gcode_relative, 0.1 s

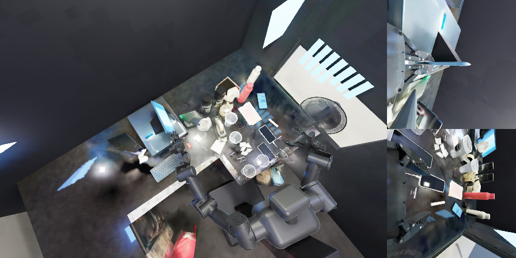R 380 -436 110, 76 30 -58, 37 -93 1, 108. L 699 385 138, 97 1 -22, 9 -93 35, 9. Camera 349 353 1325, 26 -10 -96, -37 -93 0

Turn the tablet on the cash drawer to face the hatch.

T2 G91 G1 X0.0 Y0.5 Z0.3 A0.0 B0.0 C0.0 S45.7
